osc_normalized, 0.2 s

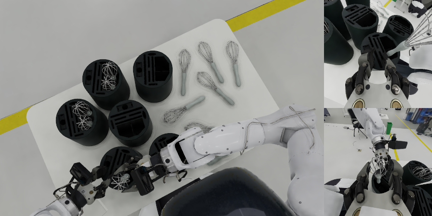R 244 160 357, 1 98 -19, 100 0 9, 50. L 290 203 239, 31 -83 -46, -87 -44 23, 21. Camera 225 34 1227, 19 -9 -98, -42 -91 0

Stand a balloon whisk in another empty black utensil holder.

[0.010, -0.010, -0.139, 0.004, -0.002, 0.001, 0.86, 0.000, 0.000, 0.000, 0.000, 0.000, 0.000, 0.64]
